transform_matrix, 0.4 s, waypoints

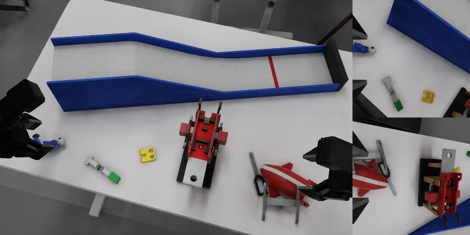R 445 -175 158, 9 51 -86, 99 8 15, 59. L 339 383 149, 39 -21 -90, -62 -78 -10, 58. Camera 151 7 853, 42 15 -90, 33 -94 0
right matrix: -0.147 0.985 0.087 0.445 0.858 0.083 0.506 -0.175 0.491 0.149 -0.858 0.158; gripper: 0.059
left matrix: 0.677 -0.622 0.394 0.339 -0.595 -0.777 -0.205 0.383 0.434 -0.096 -0.896 0.149; gripper: 0.058

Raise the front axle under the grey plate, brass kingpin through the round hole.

right matrix: -0.148 0.985 0.088 0.445 0.858 0.083 0.507 -0.175 0.492 0.151 -0.857 0.158; gripper: 0.060
left matrix: 0.731 -0.412 0.543 0.351 -0.246 -0.903 -0.353 0.236 0.636 0.124 -0.762 0.192; gripper: 0.041
